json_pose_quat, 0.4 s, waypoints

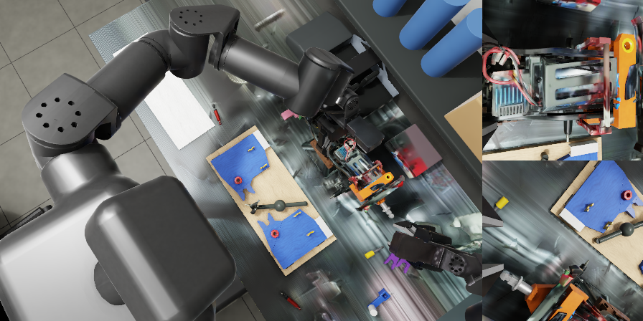R 459 -255 192, -5 34 -94, 76 62 18, 39. L 491 10 139, 1 -41 -91, -100 -1 0, 76. Camera 157 -29 1026, 10 16 -98, 84 -55 0
{"right": {"position": [0.459, -0.255, 0.192], "rotation": [0.093, -0.412, -0.895, -0.146], "gripper": 0.039}, "left": {"position": [0.491, 0.010, 0.139], "rotation": [0.146, 0.695, -0.687, 0.150], "gripper": 0.076}}

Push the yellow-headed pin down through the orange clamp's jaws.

{"right": {"position": [0.434, -0.272, 0.150], "rotation": [-0.030, -0.251, -0.963, -0.095], "gripper": 0.040}, "left": {"rotation": [0.147, 0.695, -0.687, 0.150], "gripper": 0.035}}
